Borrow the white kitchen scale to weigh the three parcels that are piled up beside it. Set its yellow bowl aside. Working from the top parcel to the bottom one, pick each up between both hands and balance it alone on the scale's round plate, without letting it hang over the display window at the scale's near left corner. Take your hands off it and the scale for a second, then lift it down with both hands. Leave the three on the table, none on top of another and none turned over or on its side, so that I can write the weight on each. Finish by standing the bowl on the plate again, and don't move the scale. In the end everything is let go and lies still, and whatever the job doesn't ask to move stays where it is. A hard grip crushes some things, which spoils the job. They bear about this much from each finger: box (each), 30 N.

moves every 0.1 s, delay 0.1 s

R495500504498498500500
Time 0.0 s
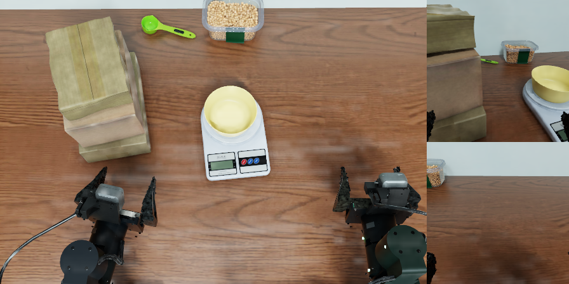C569 R573691302508520598599492494090 L459686299521507597598497479090

R491500507495495500500
R481498516491491500493
R473488523491486500493
R463483532490483500491
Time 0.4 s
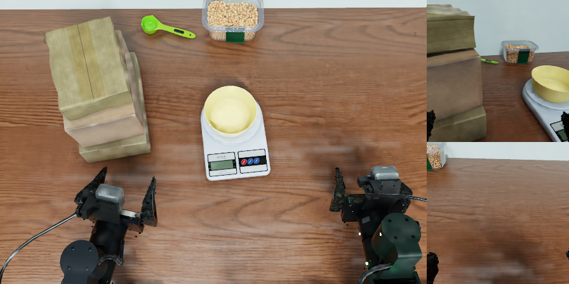C569 R570696304504532595600491499085 L459686299521507597598497479090

R458484537488481500494
R451486542486479501490
R448487546485478501493
R442490550484477502490
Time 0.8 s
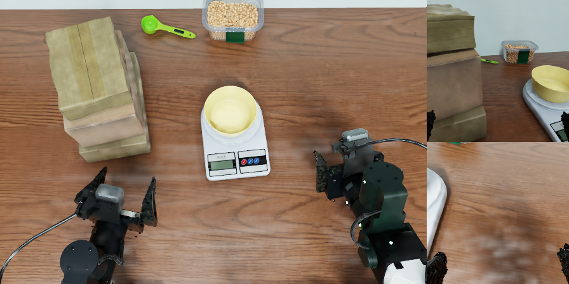C569 R558697316487553584598493519073 L459686299521507597598497479090

R439492552484476502493
R439494553485477503490
R441495552486477504493
R445498549487479504491
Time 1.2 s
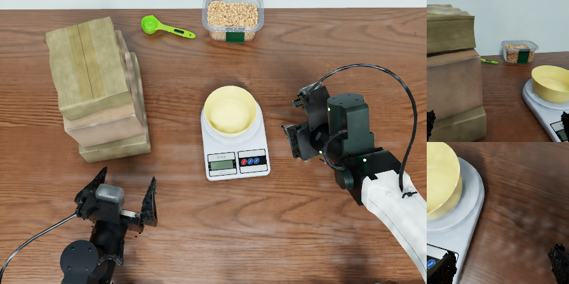C569 R540700332471572562591501542060 L459686299521507597598497479090

R448500545488479504493
R455501537491482504493
R461502532494484504500
R471500522496488504500
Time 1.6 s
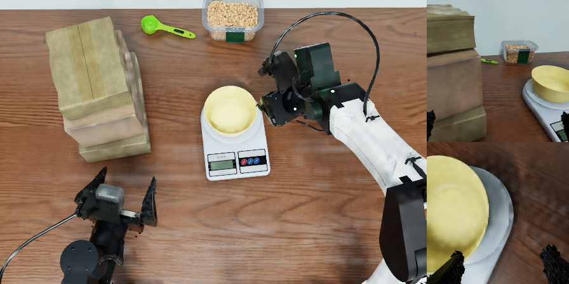C569 R527705346460582541582511556050 L459686299521507597598497479090

R478498516498490504500
R485495509500493504500
R488492507502495503500
R491492504502497503500
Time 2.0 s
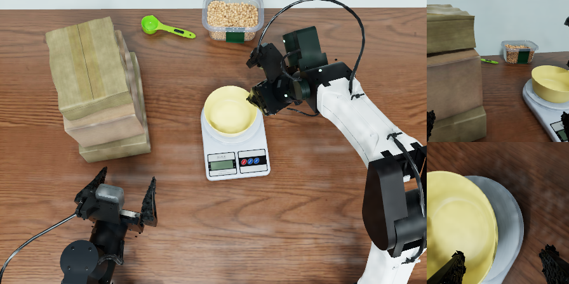C569 R522707350456583534578515561049 L459686299521507597598497479090

R492493504502498502500
R492494503502498502500
R492494503502498502500
R494494503502498502500
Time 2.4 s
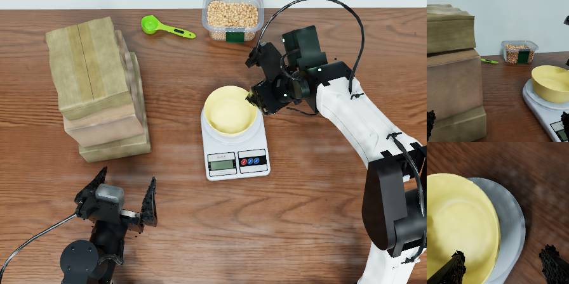C569 R521706350456583534577516562049 L459686299521507597598497479090

R496496503
R498498502
R499500502
hold
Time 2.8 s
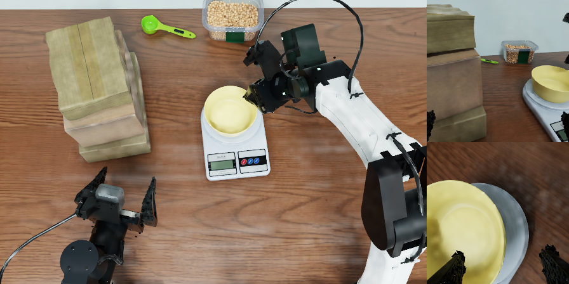C569 R520705350454582535576516563049 L459686299521507597598497479090

hold
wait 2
R498507501499500500500
R496515502
R493521504
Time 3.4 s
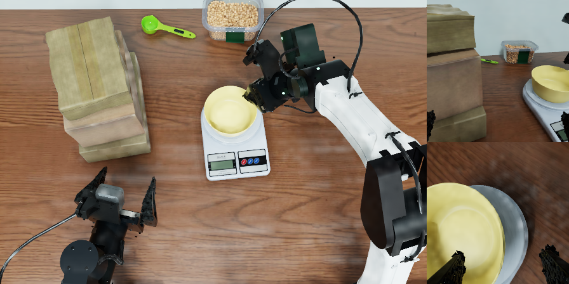C569 R520706351453581535576516564049 L459686299521507597598497479090

R492524503
R491525503
R491523504
R493520503
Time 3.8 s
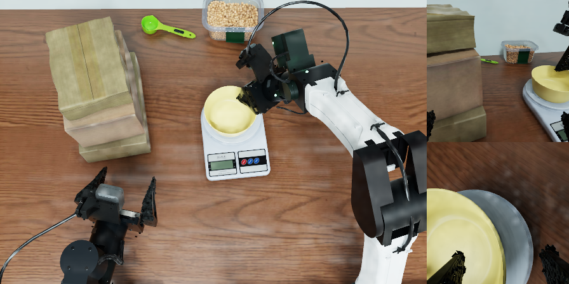C569 R516713353453581534574516565049 L459686299521507597598497479090

R495516504
R499508503
R501503502500503499500
R502500502500503499460
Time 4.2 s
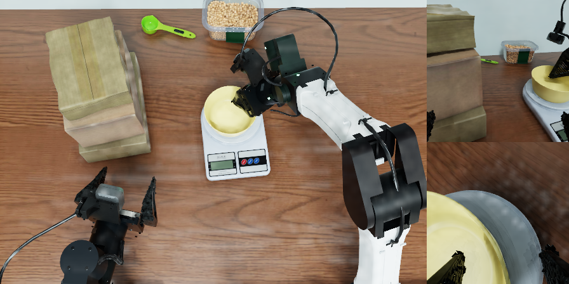C569 R514718354452581533574517565049 L459686299521507597598497479090

R502501501500503499460
R503501501500503499472
R504501501500503499490
R504502500499502499492
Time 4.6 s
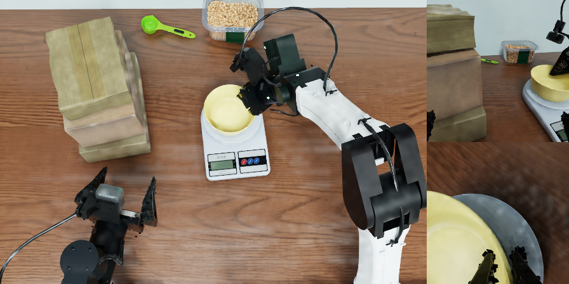C569 R513717354452581534574516565009 L459686299521507597598497479090

R503502499499502499492
R503501499500501499492
R503494500
R502486500
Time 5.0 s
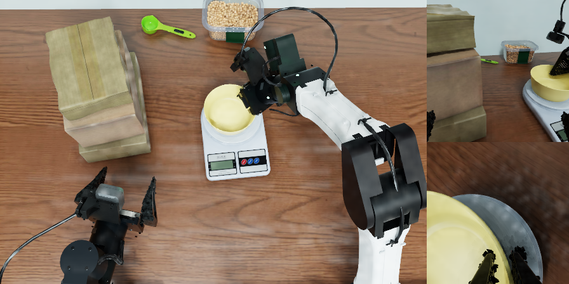C569 R514718354453581534575517564008 L459686299521507597598497479090

R502479499
R501473500
R500469502
R499465504504500501492
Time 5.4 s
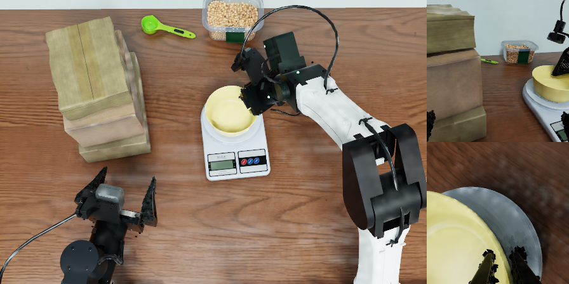C569 R515717353455584531576517563008 L459686299521507597598497479090

R497465506505499502492
R496467506506499503492
R496470505506499503492
R497472503505499503492
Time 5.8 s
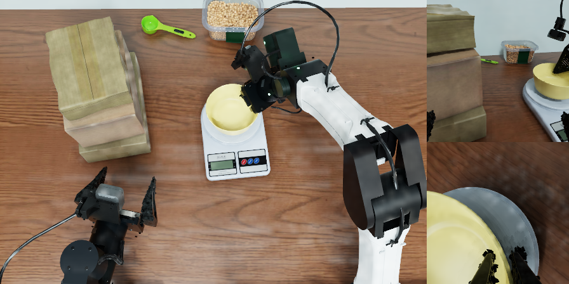C569 R515716353456584531577517562008 L459686299521508597598497479090

R497473503505499503492
R497472503505499503492
R496475504505499503492
R497483503504499503492
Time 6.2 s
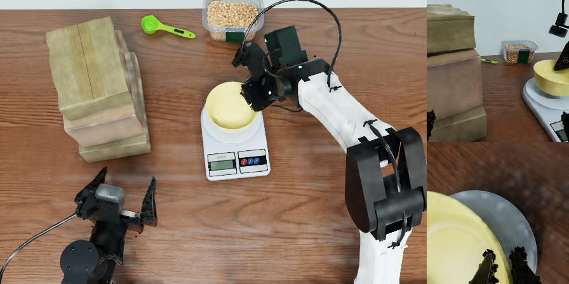C569 R515712354456583533576516563008 L459686299521508597598497479090

R498494500
R498502498
R499504498
R499504499
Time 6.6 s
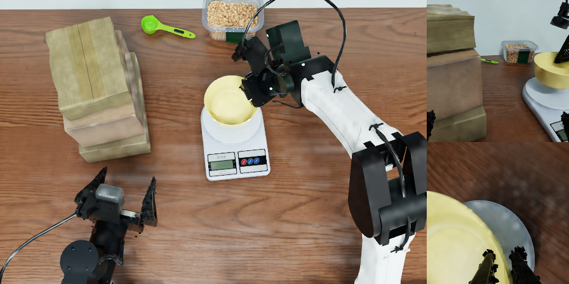C569 R514708355454581535576515563008 L459686299521508597598497479090

R500505499
R501505499
R501505498
R501505498
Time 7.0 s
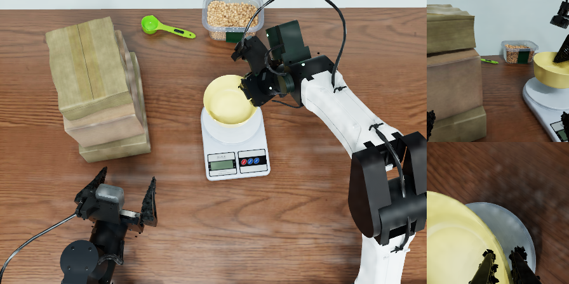C569 R514707355453581536576516564008 L459686299521508597598497479090

R501505498
R501505498
R501505498
R501505498
R501504499
R501503500
hold
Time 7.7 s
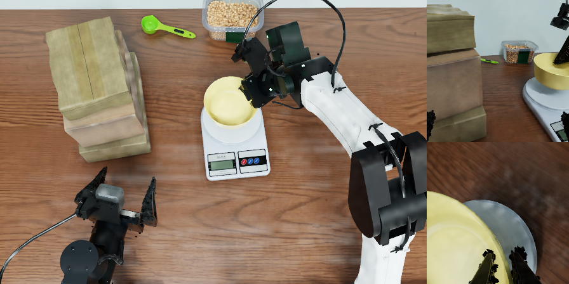C569 R514708354453581535576516564008 L459686299521508597598497479090

hold
R500499493
R500496485
R500493467
R499483455503500500492
R498478444504501500492
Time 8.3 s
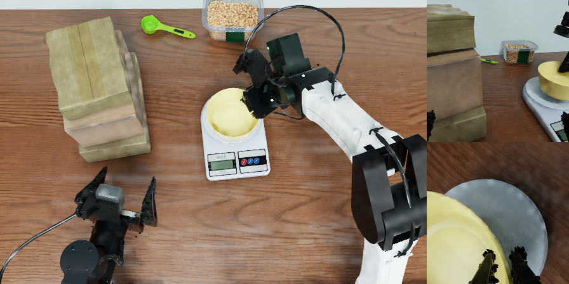C569 R515712347454583532575517564008 L459686299521508597598497479090

R500479439504502500492
R503488435502503500492
R505495434501503499492
R505502435501504499492
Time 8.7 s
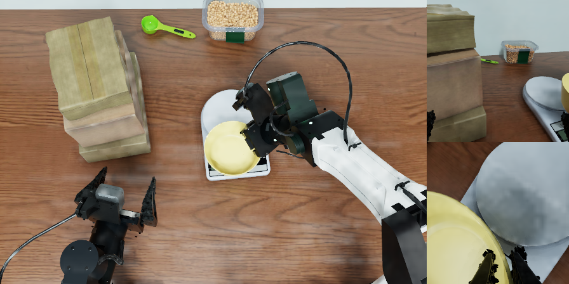C569 R514707324452582533574516566008 L459686299521508597598497479090

R505506437501504499492
R506515445501504499492
R506523453501505499492
R505532470500505499492
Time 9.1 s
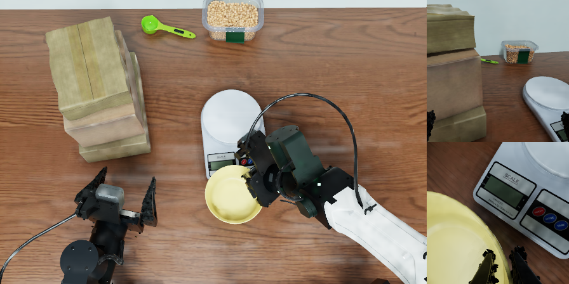C569 R515710302451581533572516567008 L459686299521508597598497479090

R505536483499505498492
R505531496499505498492
R504530499498504497492
R504524500498503497492
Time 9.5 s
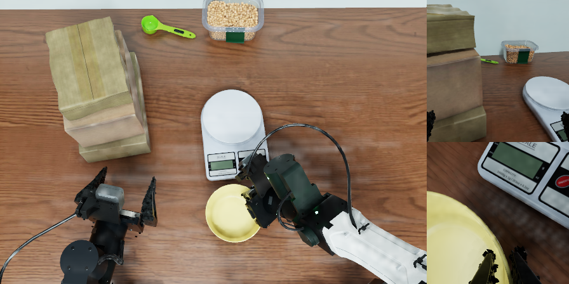C569 R515720296450579535573516566008 L459686299521508597598497479090

R504519499499503497492
R504513500499502497492
R504509500499502497492
R503507500499502497492
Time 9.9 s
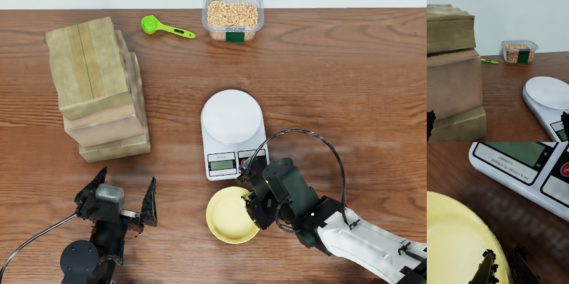C569 R515724295451580535574516565008 L459686299521508597598497479090

R503506501499502498492
R503506501499502498492
R503506500499502498492
R503504500500502498532
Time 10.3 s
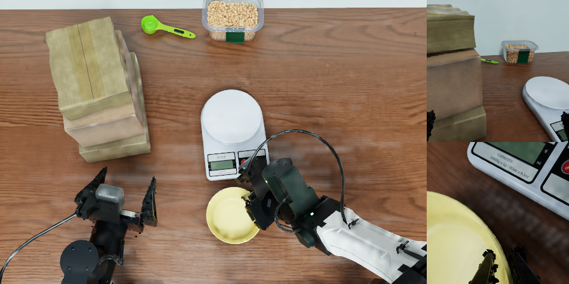C569 R515725295452580535574517565008 L459686299521508597598497479090

R502502501500502498532
R501502500500501499521
hold
hold
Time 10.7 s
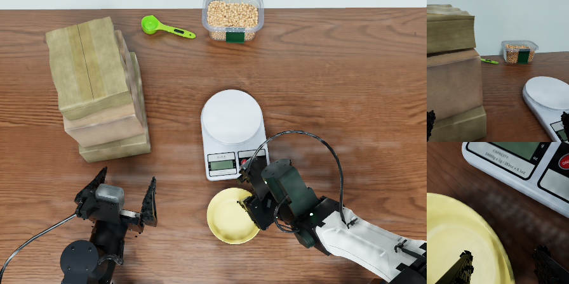C569 R516725295453581535575516564039 L459686299521508597598497479090

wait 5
R500491501501500501500
R501482502502500502500
R503468501503499502500 L499501501499500500500
R503453504506499504500 L499501502498501501500
R498444511510496505500 L494493505497502502495
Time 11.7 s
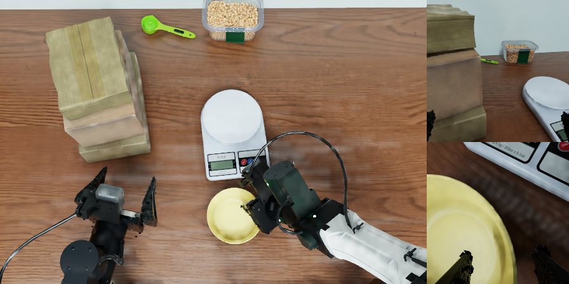C569 R518724292455583533576516563039 L458686300521508597598497479090

R494440517512494505500 L490483507498503503495
R489440522515490504500 L485467512499507505489
R485440525517486504500 L483454515500512506491
R478442532519482502500 L480452519498516508486
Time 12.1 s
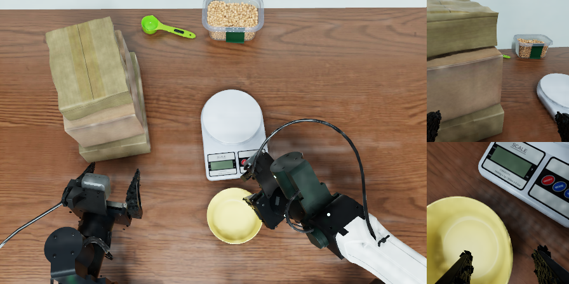C569 R517710295453580537572511568039 L450684303516515598599497484079

R474446537519480500500 L481452522498520509490
R466447544520478499500 L479454525499522510485
R464450548520477499500 L475455527500522511489
R460448552522476499495 L472459529502521512485
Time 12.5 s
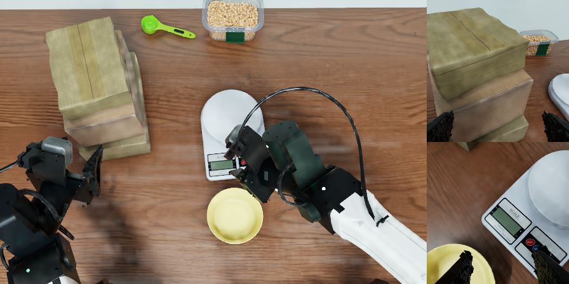C569 R508695308446573542559498581039 L438673312524527593597499475060

R458448553523475500495 L470460530504520514489
R455452554524475500500 L470467531504518514485
R455456555524475500500 L468469532505517515490
R454462555524474499500 L467477533504516515486
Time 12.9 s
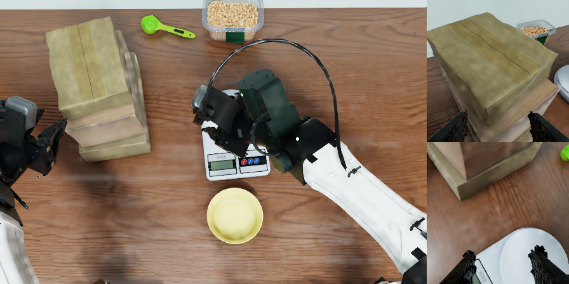C569 R493682326437564543539478589035 L426666322536537586592501461040

R453464555525474499500 L466483534504515515490
R454469552526473500500 L469490534504514516486
R454473548527473500500 L472494533504513516490
R458481541527472500494 L478502531503513515486
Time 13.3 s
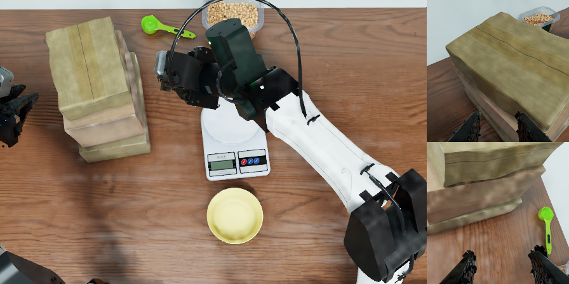C569 R477674346427555541517456588035 L416664333543545578585508449022

R460487536528471500494 L482508530502513514490
R467495527527472499500 L488514527501512513492
R473499521526474500500 L493517524501511512500
R483499512521479500500 L499513518501509509494
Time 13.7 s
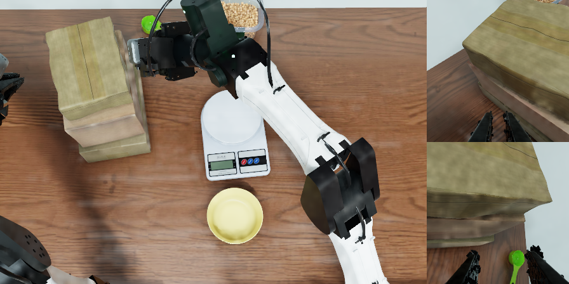C569 R462674358418546533494435576030 L409668341545552572578515440005

R491497507516484501500 L500509513502506507500
R498493503510489501500 L500503509502504504500
R502489503506493502500 L501499507503503502500
R503489503504496502500 L501498506502503501500
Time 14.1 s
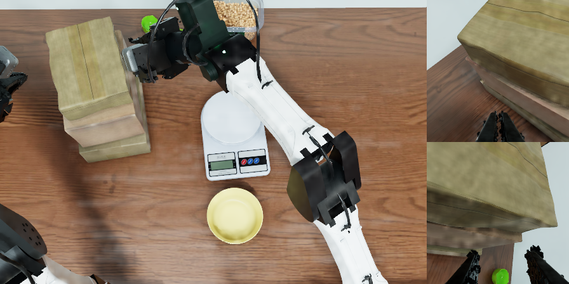C569 R458676360414543527483426565030 L408672344545556570574520436000

R504492503503497502500 L501497506502503501500
R504493503502498502500 L502497506502502500500
R504493503 L502497505502502500500
R503494503 L502498504
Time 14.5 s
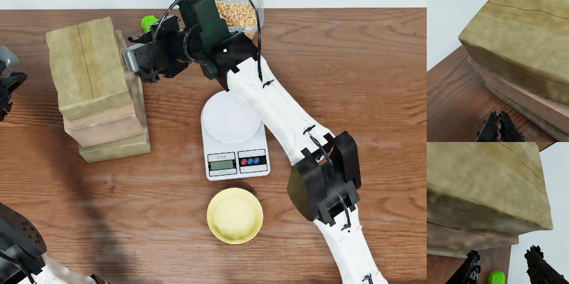C569 R458675360413542526483424563030 L408672345545556570573521435000

R501494502 L501497503
R500496501 L501498502
L502497501
L502498501
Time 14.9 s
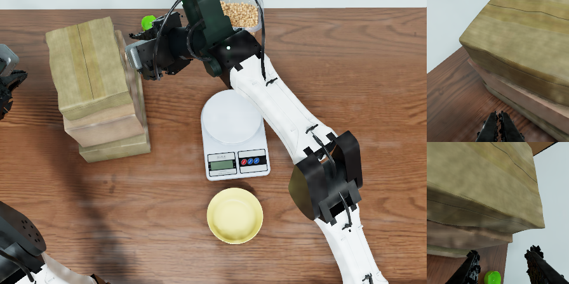C569 R459673360412540526483423562030 L408672345546556570573522435000

hold
hold
hold
hold
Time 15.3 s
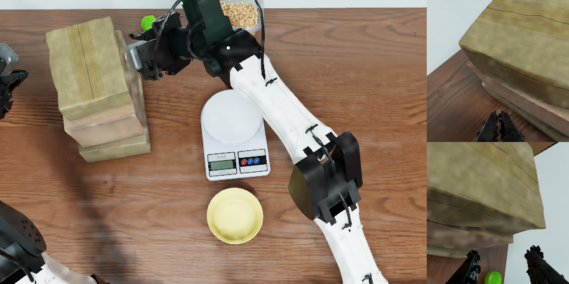C569 R459674360412540525483424562030 L409672346546555570573522435000

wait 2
R495507499 L504507502
R490513498 L509513503
R487522496 L515522502
R486533494496501497500 L518526498496499497500
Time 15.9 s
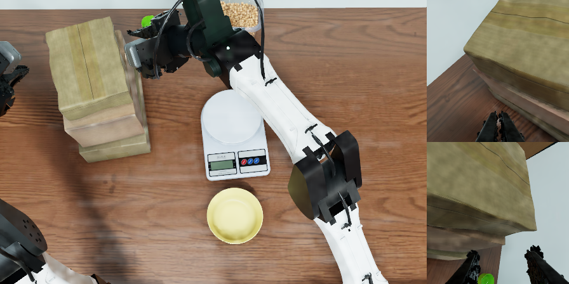C569 R458672362411537527485421559030 L410673348546553571571526435000

R488533492494501496500 L512516496496498497500
R491528491494501496500 L507507493496498498500
R495519493495501497500 L502500493497497499500
R497514495496502497500 L501499493498497500500
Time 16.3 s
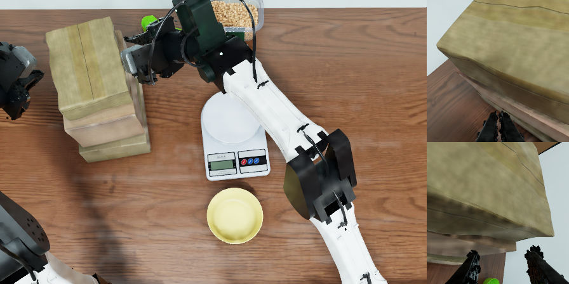C569 R455677361411538526484421560030 L413679349548553570571523433000

R498513495497502498500 L501499493498497500500
R498513495497502498500 L501499493498498500500
R495516494496501497500 L504499495
R492511495 L506499497
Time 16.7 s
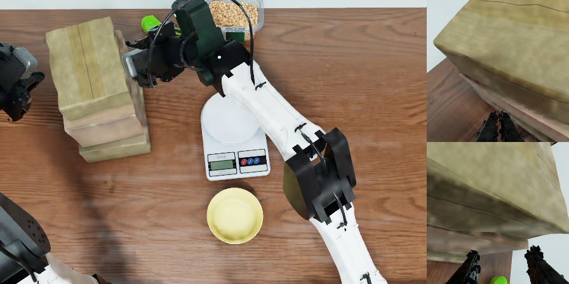C569 R455681361412540527484423562030 L413679348548554570572522434000

R486512492498499499500 L512501500500500500500
R482514490498497500500 L517503502501501499500
R478509484499494501500 L521500501501503497500
R476500479500492503500 L522495500501505495500
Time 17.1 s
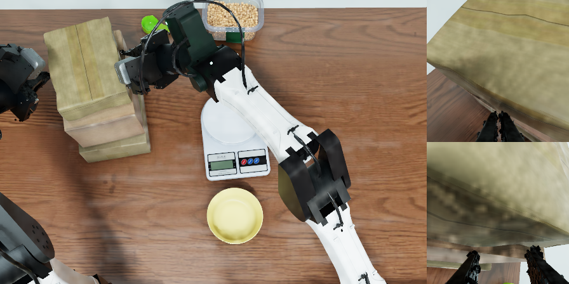C569 R452684358413542525482425564030 L417679349547553570571523434000

R474487475501491504500 L524488502502507494500
R472477471501489505500 L526482503503508494500
R472468472501489505500 L526470503503508494500
R472460472501489506500 L525458504505508495500
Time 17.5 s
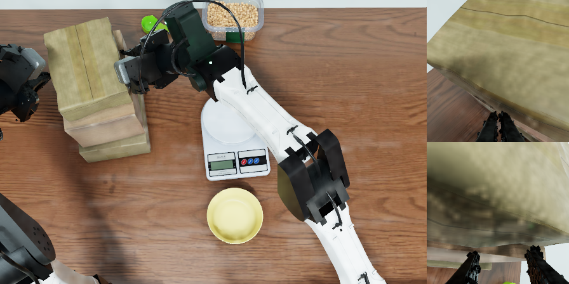C569 R452684358413543525482426564030 L417679348547554570572522434000

R472454471503489507500 L524458506506508495500
R473452469503488507500 L524463506506508495500
R473462469503488507500 L524473504505508495500
R472471469503488507500 L524481504504508495500
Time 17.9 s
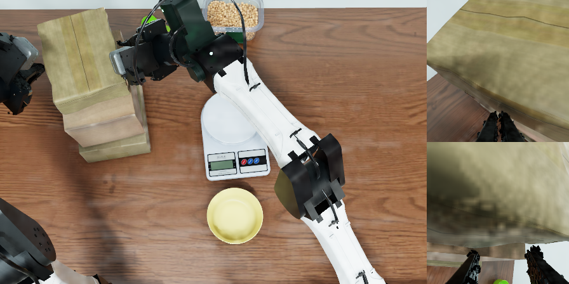C569 R452676359414543526482426565030 L417671349547554570572522435000

R472479469502488507500 L524486503504508495500
R472479469502488507500 L524486503504508495500
R473479468502488506500 L524487503504508494500
R472479468502488506500 L524487503503508494500
R472479468502488507500 L524487503503508494500
R472479468502488507500 L524487503504508495500
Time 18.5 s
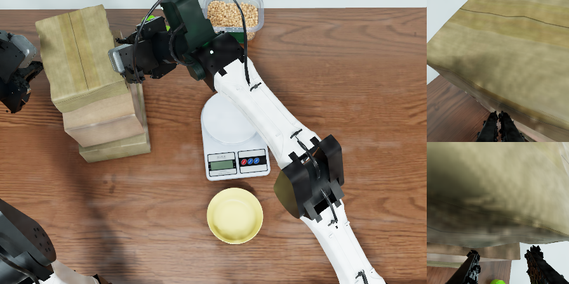C569 R452675359414543526482425564030 L417670349547553570572523435000

R473480468502488506500 L524487503504508495500
R473481467501488506500 L525489503503508494500
R473481468501488506500 L525489503503509494500
R481469466503487508500 L531489502504509494500
R488458465505486509500 L538488501504510494500
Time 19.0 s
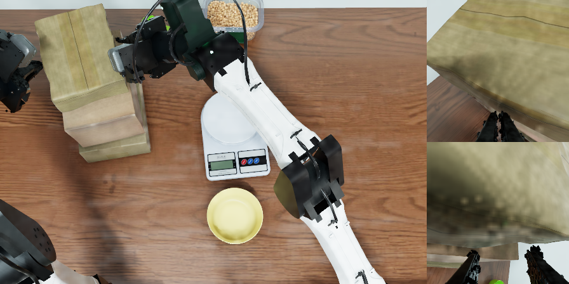C569 R452675359413542527483425564030 L417669349547553571572523435000

R504456465505486509500 L554489501503510493500
R518444466507486509500 L566489501503511494500
R532437467509487510500 L578492500501510494500
R539436468511487511500 L583497500498508494500
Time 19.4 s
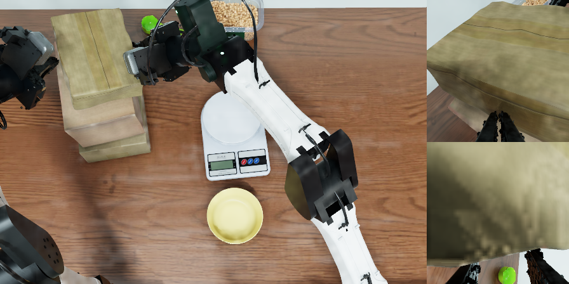C569 R461680361415545528483427567029 L427667350549551571569527433000

R542443467511486511500 L585505499495506494500
R542450467510485510500 L584511498493505494500
R539457466510485509500 L582518498492504495500
R537462466510485509500 L580522498492503496500
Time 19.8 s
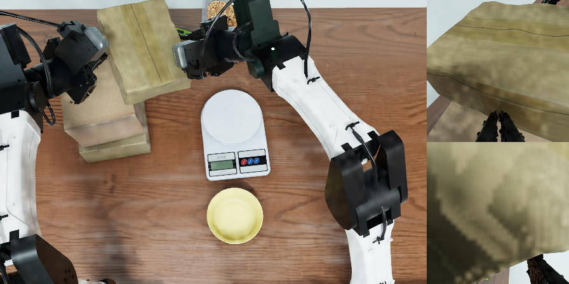C569 R484678363417544534487426566029 L451665351552550569566528430000

R535467466511485509500 L578529498492502497500
R533471466512484510500 L576536497491502498500
R528479465512484510500 L572549496490502499500
R525486466511484509500 L569560497489502500500
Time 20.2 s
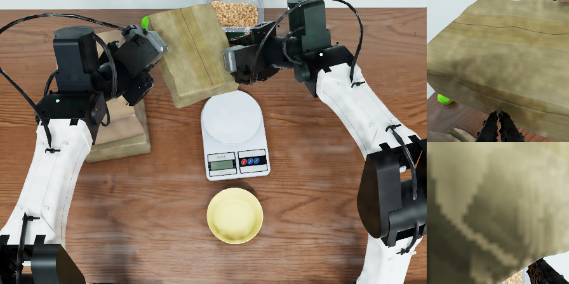C569 R507683363420545539490425565029 L474671352553551568565527429000

R518500466509484508500 L562571496488501501500
R512510467509484509500 L557577493488501501500
R500522466507484509500 L547577490490502501500
R493534467504484509500 L542576487492503501500
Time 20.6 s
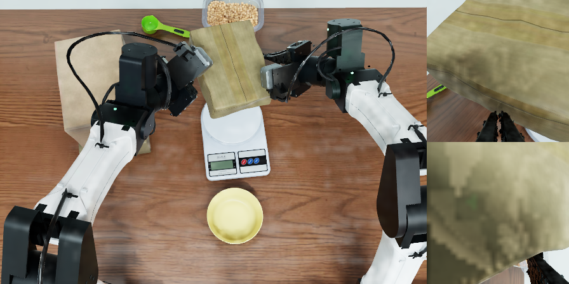C569 R526696362423545544491423563029 L490688353550555567565526429000

R483536468502484509500 L533572485492504501500
R477540469500485508500 L529568482492506500500
R473530469499486509500 L525556482493508499500
R471519471500486509500 L524545482495508498500
